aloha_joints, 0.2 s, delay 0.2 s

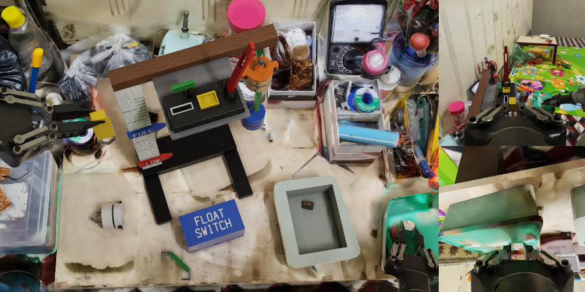R joints -34 22 -70 105 -112 -42 -58, 354 -389 75, 81 -23 -54, 27 96 -1, 19. L joints -7 -7 41 -115 -68 15 44, 422 111 476, 25 -87 -42, -96 -28 0, 12. Camera 121 -30 1148, 36 -2 -93, -4 -100 0
[-0.119, -0.115, 0.720, -1.999, -1.183, 0.269, 0.769, 0.12, -0.592, 0.385, -1.226, 1.830, -1.959, -0.731, -1.009, 0.20]

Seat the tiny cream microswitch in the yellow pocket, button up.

[-0.119, -0.115, 0.720, -1.999, -1.183, 0.269, 0.769, 0.00, -1.162, 0.542, -0.588, 1.675, -2.296, -0.721, -0.997, 0.00]
